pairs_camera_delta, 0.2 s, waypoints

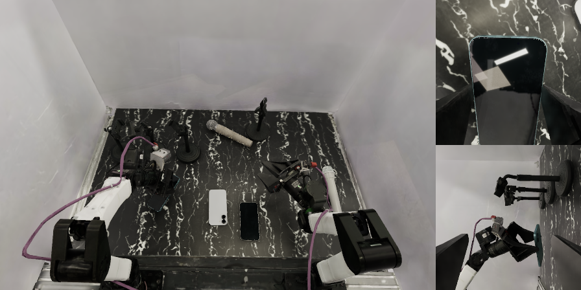R 168 86 875, -59 -67 45, -3 57 82, 90. L -201 158 929, 50 10 86, 82 28 -50, 71. Camera 943, 2 -57 -82

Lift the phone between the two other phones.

R: position x=+0 y=+0 z=+0 rotation rx=-0.1 ry=+0.0 rz=+0.0 | L: position x=+47 y=-45 z=-31 rotation rx=+1.4 ry=+10.3 rz=-13.7 grip=-41
